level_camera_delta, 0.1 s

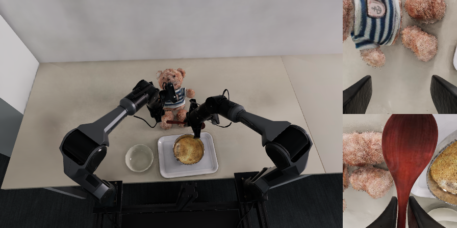R 74 814 381, -39 92 9, 6 12 -99, 10. L -51 766 441, 9 94 32, 24 29 -93, 62. Camera 945, 1 89 46, 100 -1 0

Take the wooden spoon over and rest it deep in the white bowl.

R500500500500500500490 L511485464494516489501
